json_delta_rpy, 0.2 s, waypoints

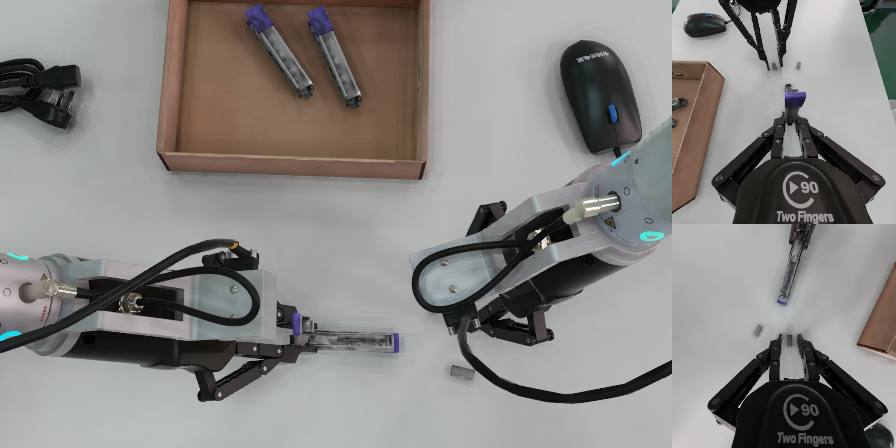R 436 -104 16, -10 33 -94, 96 29 0, 27. L 404 34 39, 0 -67 -74, -100 0 0, 16. Camera 299 -2 847, 25 1 -97, 0 -100 -1

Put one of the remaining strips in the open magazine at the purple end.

{"right": {"position": {"x": -0.3, "y": 1.8, "z": -2.7}, "rotation": {"roll": 0.5, "pitch": 0.1, "yaw": 0.3}}, "left": {"position": {"x": -0.9, "y": 1.1, "z": -0.4}, "rotation": {"roll": 0.1, "pitch": 0.2, "yaw": 0.4}, "grip": 0.00}}
